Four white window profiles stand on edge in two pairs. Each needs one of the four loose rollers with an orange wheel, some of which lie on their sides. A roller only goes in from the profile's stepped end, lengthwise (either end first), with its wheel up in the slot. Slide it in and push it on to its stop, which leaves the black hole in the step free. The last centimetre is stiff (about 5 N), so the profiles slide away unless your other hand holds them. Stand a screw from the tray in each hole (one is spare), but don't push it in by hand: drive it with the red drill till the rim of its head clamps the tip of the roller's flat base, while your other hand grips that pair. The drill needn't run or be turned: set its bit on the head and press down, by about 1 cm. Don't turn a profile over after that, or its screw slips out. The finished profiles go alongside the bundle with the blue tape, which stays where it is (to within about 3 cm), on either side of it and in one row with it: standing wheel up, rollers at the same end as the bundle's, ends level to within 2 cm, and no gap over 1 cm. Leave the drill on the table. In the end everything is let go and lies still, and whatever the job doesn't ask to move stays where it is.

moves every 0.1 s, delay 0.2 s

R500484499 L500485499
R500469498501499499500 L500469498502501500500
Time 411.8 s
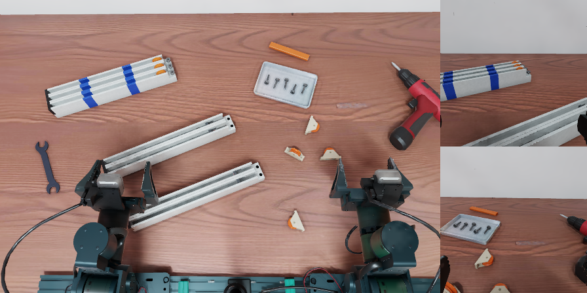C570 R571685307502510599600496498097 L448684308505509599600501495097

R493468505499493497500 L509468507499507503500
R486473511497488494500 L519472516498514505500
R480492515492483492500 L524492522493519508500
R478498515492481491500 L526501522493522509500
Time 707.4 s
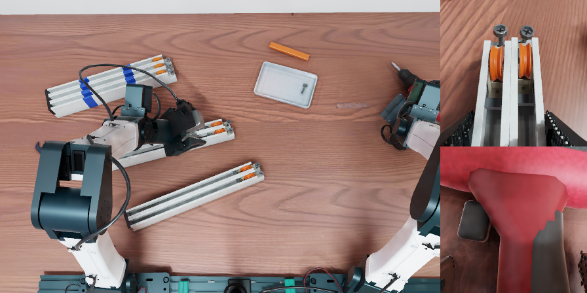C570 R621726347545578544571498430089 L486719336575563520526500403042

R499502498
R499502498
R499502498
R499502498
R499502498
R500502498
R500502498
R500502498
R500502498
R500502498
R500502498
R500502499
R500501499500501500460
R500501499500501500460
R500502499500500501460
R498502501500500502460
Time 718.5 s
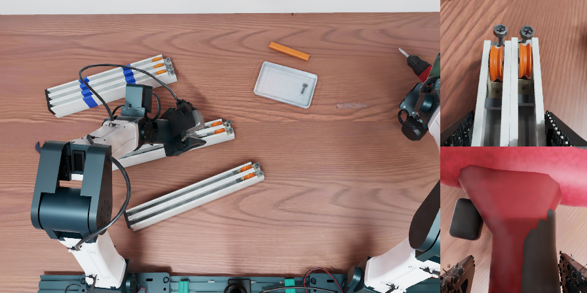C570 R619705343541584537573495432061 L486719336575563520526500403042

R506468511509502496490
R506468510509502496490
R507468510509502496490
R507468510509502496490
R506468510509502496490
R506468510509502496490
R506468510509502496490
R506468510509502496490
R500500500500500500490
R500500500
R500504499
R499504499
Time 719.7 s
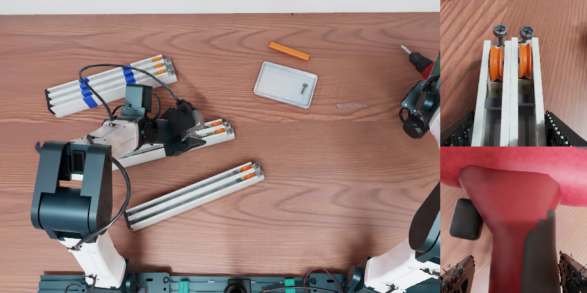C570 R619703344541583538573495431061 L486719336575563520526500403042

R501496502502500499490
R504482507506501497490
R505474508508502496490
R505475507507502497490
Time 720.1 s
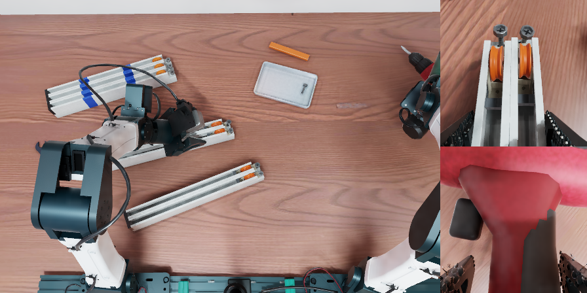C570 R619703344541583538573495431061 L486719336575563520526500403042

R505478507507501497490
R504483506505501498490
R503489504504501498490
R502491503503501499490
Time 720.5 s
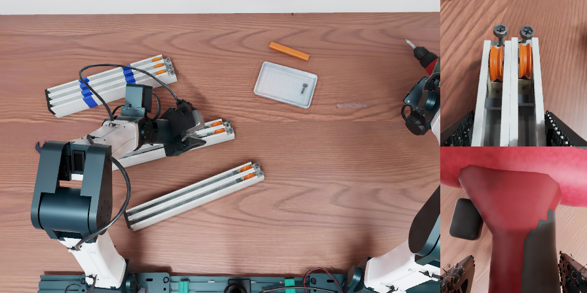C570 R620700345543581541572497431061 L486719336575563520526500403042

R502491503503501499490
R502491503503500499490
R502491503503500499490
R502491503503500499490
R501491503503500499490
R501491503
R501491503503500499490
R501491503
R501491503503500499490
R496481501504498497490
R490471499505496494490
R478470498505491489490
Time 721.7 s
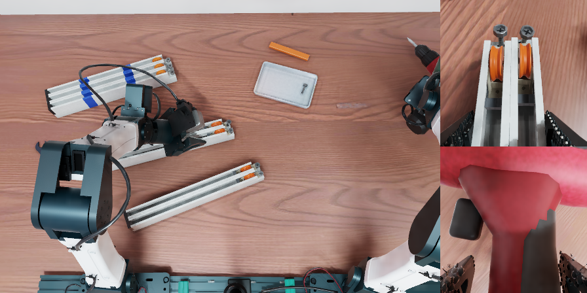C570 R620699345544580541572497430061 L486719336575563520526500403042

R466477497503487485490
R459493494500483483490
R459510490495483482490
R464518488492484481490
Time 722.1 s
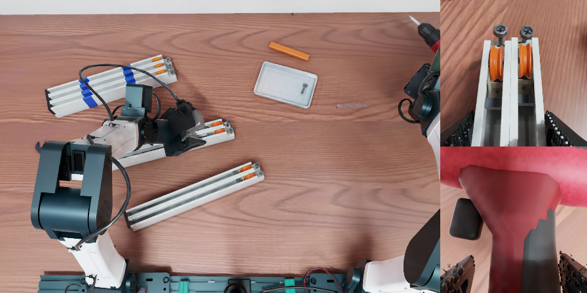C570 R614683348549567556576498436061 L486719336575563520526500403042

R469518487492485479490
R471512488494485478490
R473507490496485477490
R474506491496484477490
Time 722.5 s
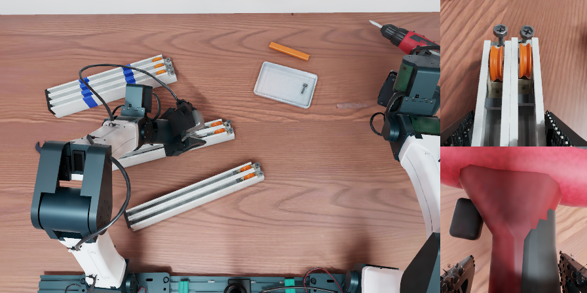C570 R601682347549557566586484451061 L486719336575563520526500403042

R474508491495484477490
R474512491494485477490
R473514492495484477490
R473515493495484477490
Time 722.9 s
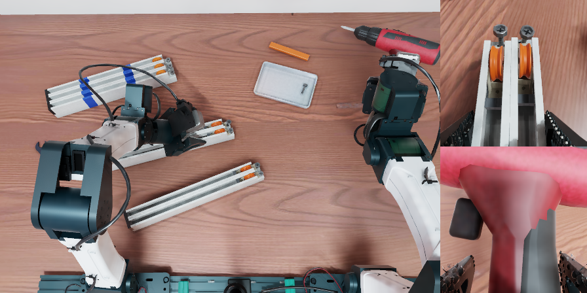C570 R591676347547542578587467464061 L486719336575563520526500403042

R473514493495484476490
R473514494495484476490
R472513495495483476490
R471513495496482477490
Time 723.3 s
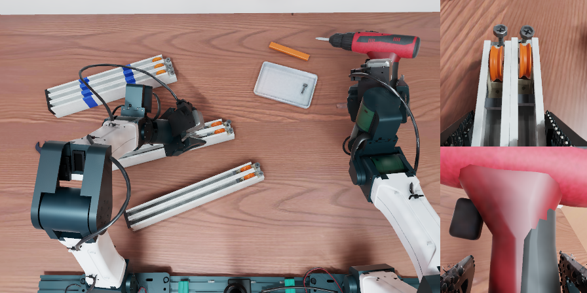C570 R584674346543530585584452475061 L486719336575563520526500403042

R469514496496481477490
R466514497496480477490
R463514498496479477490
R461514498496478477490
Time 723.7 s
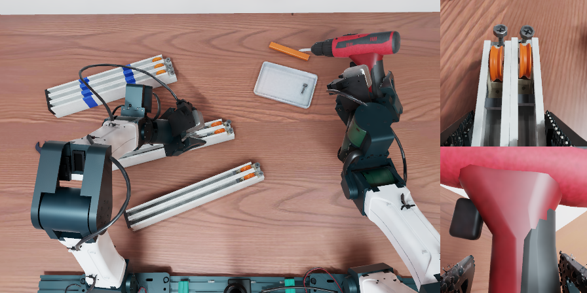C570 R576670345535516592572433485061 L486719336575563520526500403042

R460514498497477477490
R460513498498476477490
R459512498498476477490
R457508499499476477490
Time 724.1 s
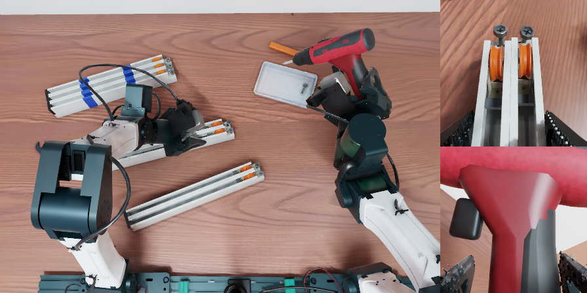C570 R568667345523508597557418494061 L486719336575563520526500403042

R454503500501475477490
R452499499502475477490
R452496500502475478490
R451495499502474478490
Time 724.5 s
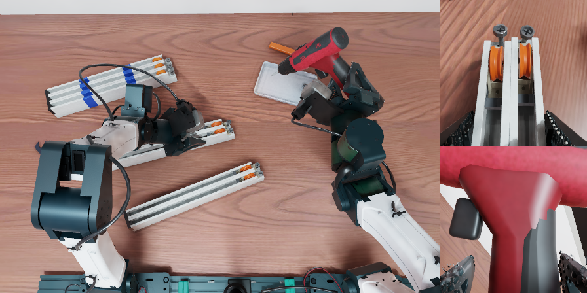C570 R559664345507503600539408500061 L486719336575563520526500403042

R450493499503474478490
R447491500503474478490
R445489501504474479490
R445494501503474480490
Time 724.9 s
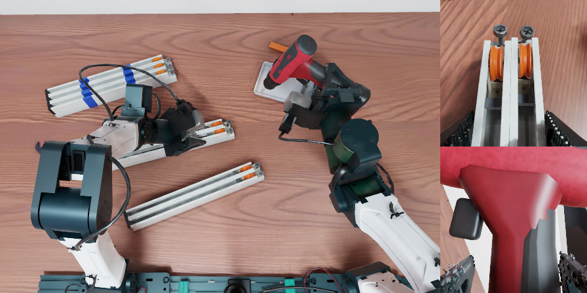C570 R549664345489505599516402507061 L486719336575563520526500403042

R448500501502476482490
R454507502500479484490
R459513502499482487490
R464515502498484489490
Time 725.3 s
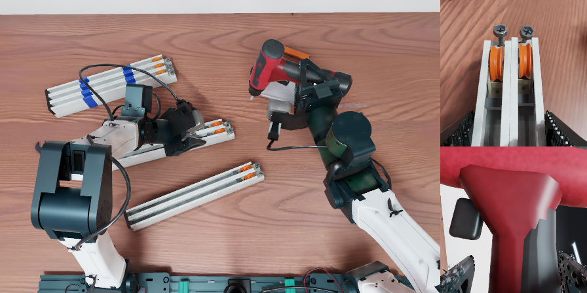C570 R539659345474505596498400505061 L486719336575563520526500403042

R468514502498486492490
R470512503498487494490
R472509503498487495490
R475509503498489496490
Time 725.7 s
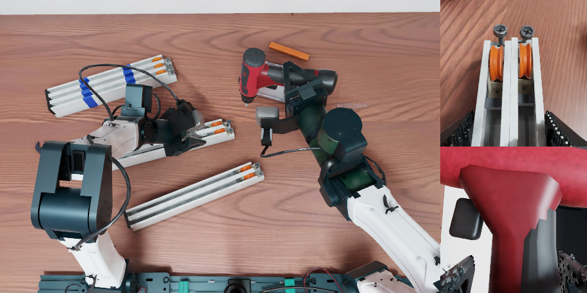C570 R531661344465509593485401504061 L486719336575563520526500403042

R476512503498489497490
R477516503498490498490
R477519503497490498490
R479516503497491499490
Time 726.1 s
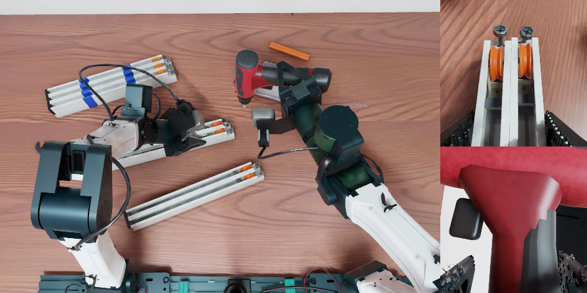C570 R529660344462510592481402503061 L486719336575563520526500403042

R481515502497491499490
R482513502498491500490
R483513502498492500490
R483514502497492500490
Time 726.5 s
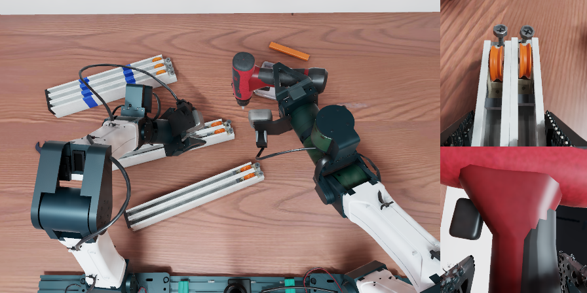C570 R527661344461510592480402502061 L486719336575563520526500403042

R483515502496492500490
R483515502496492500490
R483515502496492500490
R483515502496492500490
R483515502497492500490
R485512501497492500490
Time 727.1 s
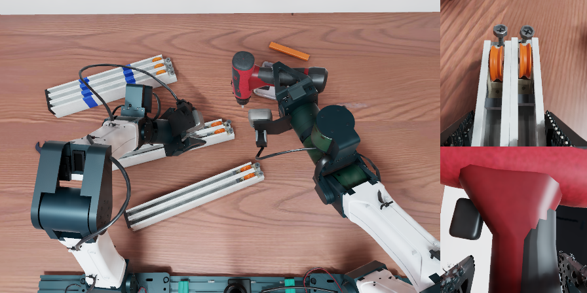C570 R527661344461510591480402502061 L486719336575563520526500403042

R489505499499494501490
R492500499500495501490
R493500499500496501490
R494500500500496501490
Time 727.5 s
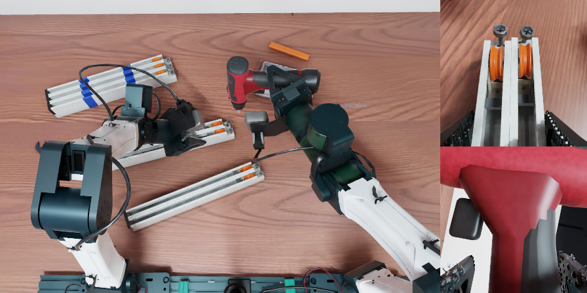C570 R525665345458513590479402504061 L486719336575563520526500403042

R494500500500496501490
R494500500500497501490
R494500500500497501490
R495500500500497501490
R495500500500497501490
R495500500500497501490
R495500500500497501490
R495500500500497501490
R495500500
R496500500
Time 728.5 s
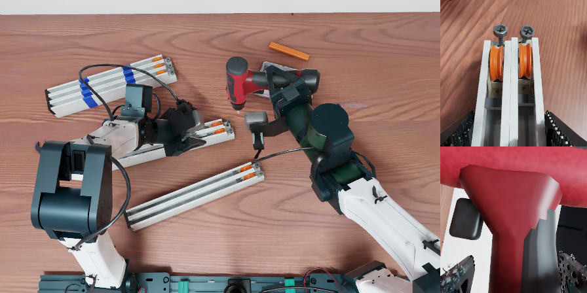C570 R524665345457513589479402503061 L486719336575563520526500403042

R497500501
hold
hold
hold
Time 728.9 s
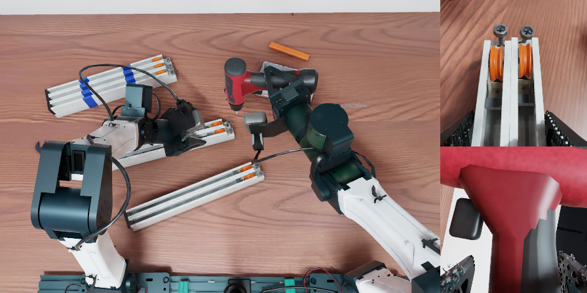C570 R523665344455513588479402503061 L486719336575563520526500403042

hold
hold
hold
hold
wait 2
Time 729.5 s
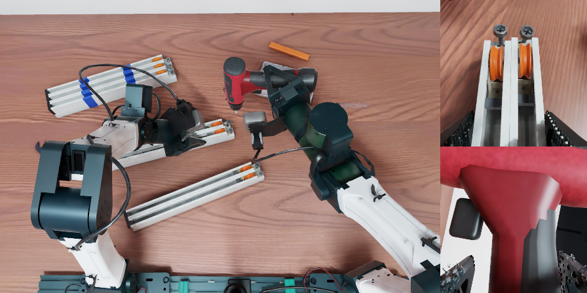C570 R523665345455512588479402503061 L486719336575563520526500403042

R497504499
R493508498
R491512497501501500490
R491517497
R498522498498503499490
R505528499496504498490
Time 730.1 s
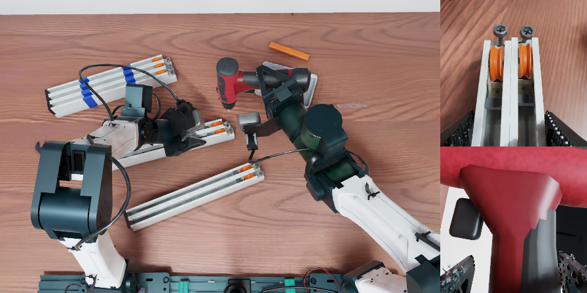C570 R519663344452508587481402498061 L486719336575563520526500403042

R510531499495505498490
R511534498495505497490
R510537497494504497490
R510539496493504496490
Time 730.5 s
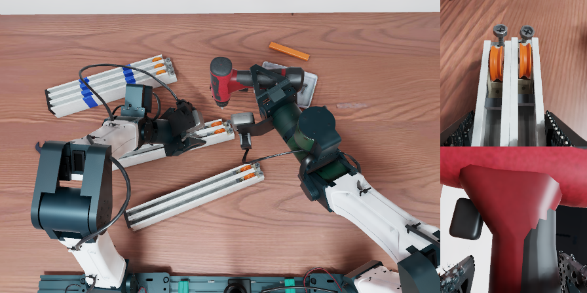C570 R517663345451504587483402495061 L486719336575563520526500403042

R510536496493504496490
R510534495494504496490
R510533495495503497490
R510532495495503497490
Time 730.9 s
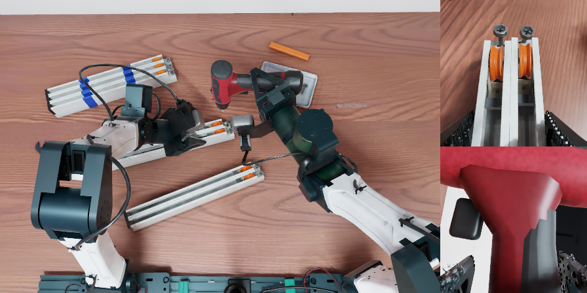C570 R517667345451505587483402496061 L486719336575563520526500403042

R509532495494503496490
R510531495493503496490
R510528495494503496490
R510527494494503496490
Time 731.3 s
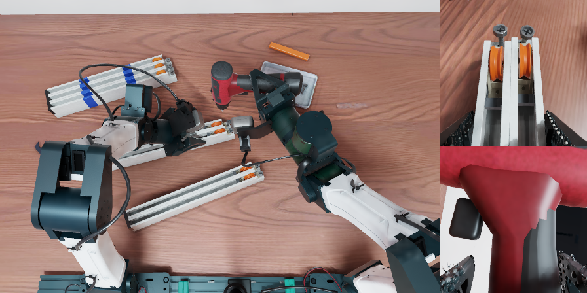C570 R517668345452504587483402496061 L486719336575563520526500403042

R510527494494503496490
R510527494494503497490
R510527494494503497490
R510527494494503496490
R510527494494503496490
R510526494494503496490
R510527494494503496490
R510527495494503496490
R510527494494503496490
R500500500500500500490
hold
hold
hold
hold
R500500500
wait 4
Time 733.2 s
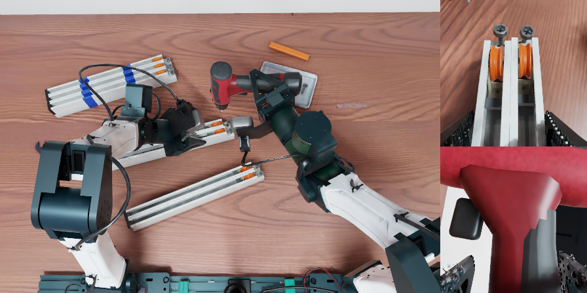C570 R516668345451504587483401496061 L486719336575563520526500403042

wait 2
R506515498497502498490
R511527495495504496490
R514534494493505496490
R515538493492505495490
R516540491492504495490
R515538491492504495490
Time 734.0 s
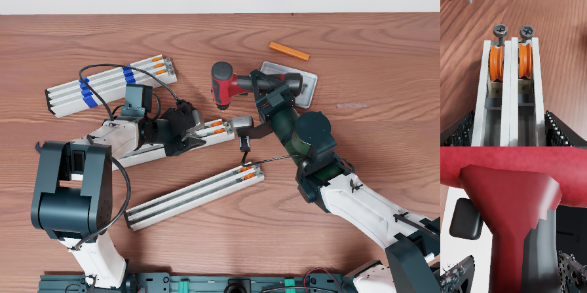C570 R517669345453506588483402497061 L486719336575563520526500403042

R515538491493504495490
R508519495497502498490
R501503499500499500490
hold
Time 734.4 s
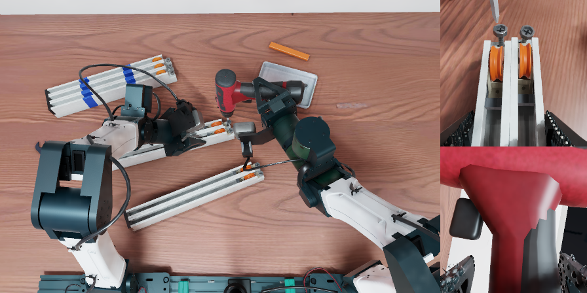C570 R519674344455510589480402501061 L486719336575563520526500403042

hold
R502501500
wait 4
R501502499
R502503500
R502503500
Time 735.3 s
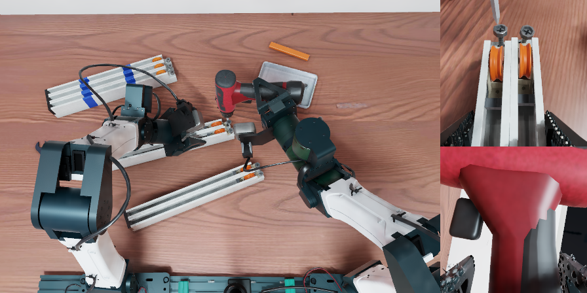C570 R519674344454509588481402500061 L486719336575563520526500403042

R502504500
R502504500
R502504500
R502504500
R502504500
R502504500
R502504500
R502504500
R502504500
R501502500
R500500501500500500490
R501501500
R503503499
R503503499
R502504499
R501507498
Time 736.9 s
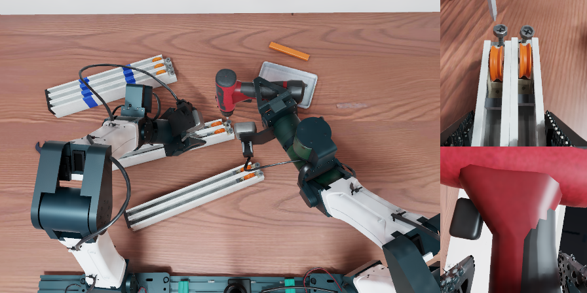C570 R519673344454508588482402499061 L486719336575563520526500403042

R501507498
R501507498
R501507498
R501506498
R501507498
R501506498
R501506498
R501506498
R501506498
R501506498
R501507499
R500507500497500499490
R500509500496500498490
R501509500496500498490
R500505500
R500500500
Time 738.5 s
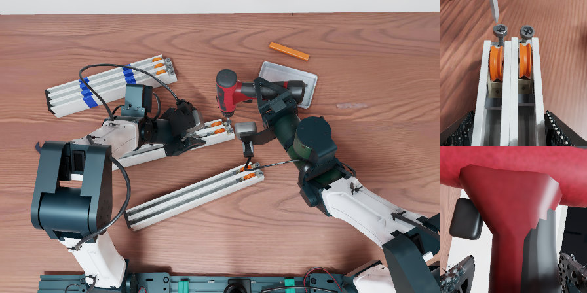C570 R519675344454510588481402501061 L486719336575563520526500403042

hold
hold
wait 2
R500498500
R500497500
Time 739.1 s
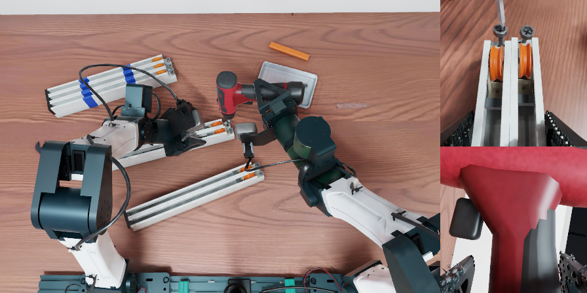C570 R519676344454512588480402503061 L486719336575563520526500403042

R500496501
R500496501
R500496500
R500496501
R500496501
R500496500
R500496500
R500495500502500501490
R500494500
R500495500
R500495500
R500495500
R500495500
R500495500
R500496500
R500497500
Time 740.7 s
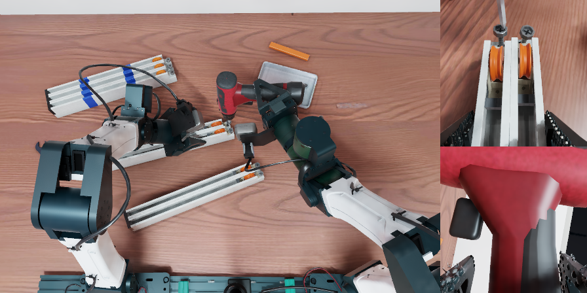C570 R519676344454512588480402503061 L486719336575563520526500403042

R500498500
R500498500
R500498500
hold
R500498500
R500498500
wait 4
R500500500
R500502501
R500504501499500500490
R500507501
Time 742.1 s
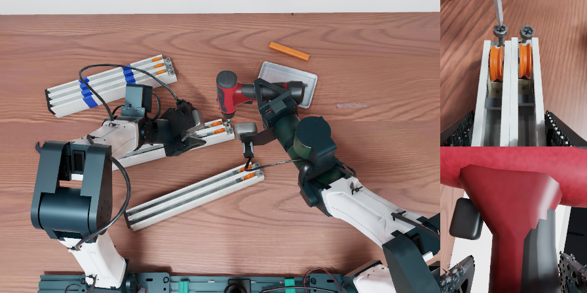C570 R519675344454511588480402502061 L486719336575563520526500403042

R499513502496500498490
R499518503495500498490
R499525503494500496490
R499531502493500495490
R499534501492500494490
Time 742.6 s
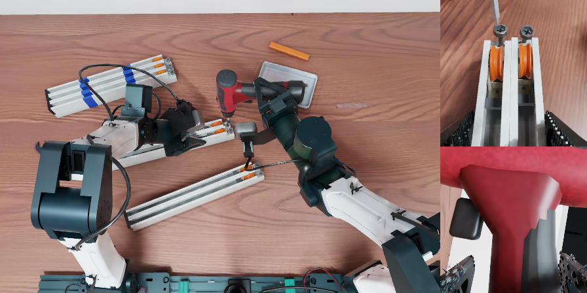C570 R519675344454510588481402501061 L486719336575563520526500403042

R500536499492500493490
R500543498491499492490
R500551497489499490490
R501549496489499490490
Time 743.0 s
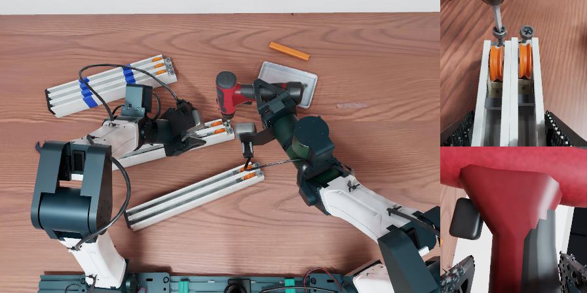C570 R519677345454512588480402503061 L486719336575563520526500403042

R501545495490499491490
R502526495494500494490
R502511496497500496490
R501494494501500499490
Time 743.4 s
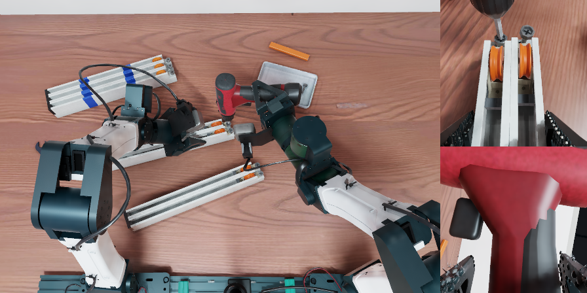C570 R519680345454513588479402504061 L486719336575563520526500403042

R500478493505500502490
R500465493505500502490
R501454494505500502490
R503449490504501501490
R504442488506500502490
R505459484506501502490
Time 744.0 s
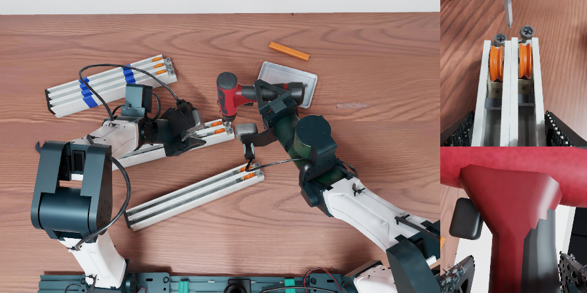C570 R519675343454515588479402505061 L486719336575563520526500403042

R504479482504500501490
R503506487
R501527490498500498490
R500539492495501497490
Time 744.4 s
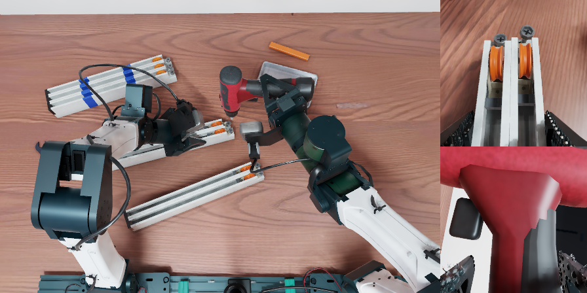C570 R521664340454509588481402500061 L486719336575563520526500403042

R499542494494500496490
R498539496494501496490
R498533497495501496490
R497519500497501498490
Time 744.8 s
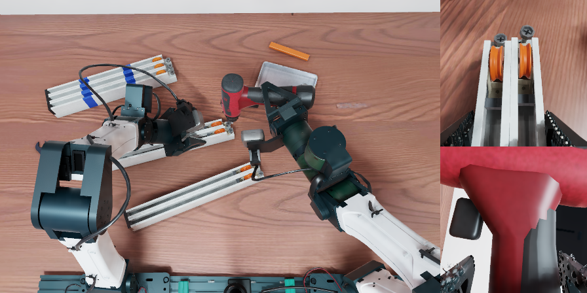C570 R522668338453507588482402499061 L486719336575563520526500403042

R496506504499501499490
R496505503
R497506503
R497506503
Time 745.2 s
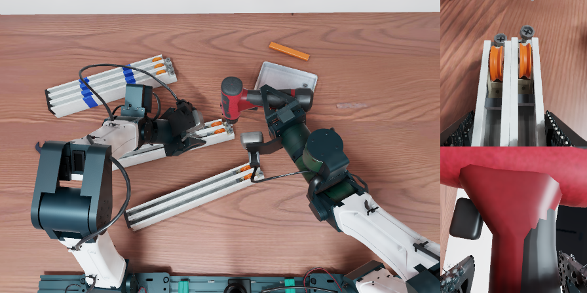C570 R522670337453508588482402499061 L486719336575563520526500403042

R497505503
R497505503
R497505503
R496505503
R497505503
R497504502
R497501502
R497501502
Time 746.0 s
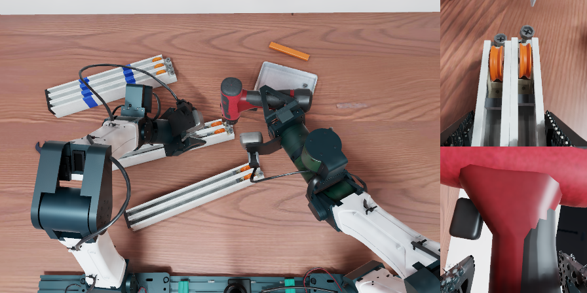C570 R521671338454509588481402500061 L486719336575563520526500403042

R497501502
R497501502
R497501502
R497502502
R497501502
R498501502
R498499502
R498499502
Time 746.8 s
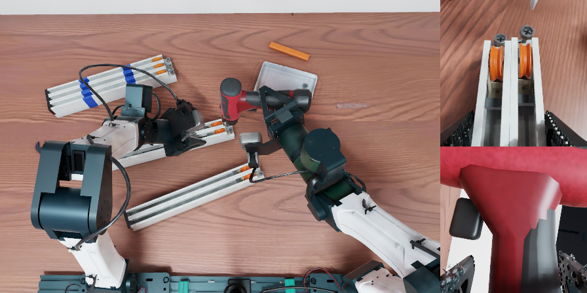C570 R521672338454509588481402500061 L486719336575563520526500403042

R498499502
R498499502
R498499502
R498499502
R499498501
R500497501
R500497501
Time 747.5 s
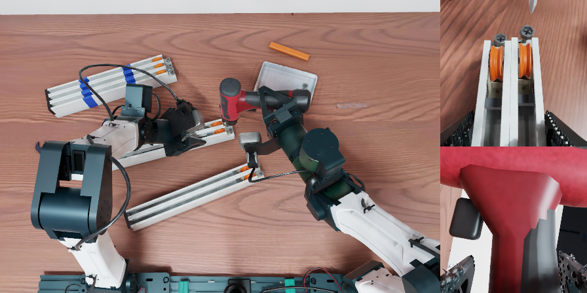C570 R521672338454510588481402501061 L486719336575563520526500403042

R499500501
R499503502500500500490
R498506502499500499490
R498507502
R499504501
hold
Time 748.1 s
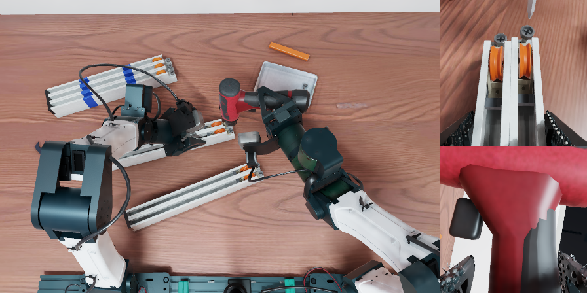C570 R521674338454511588480402502061 L486719336575563520526500403042

hold
hold
hold
hold
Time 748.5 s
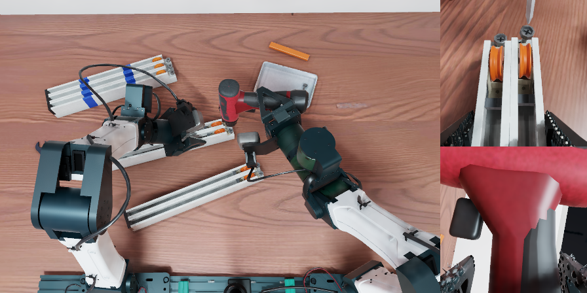C570 R520674339454511588480402502061 L486719336575563520526500403042

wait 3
R500502500
R500504501
R499505501499500499490
R499507501
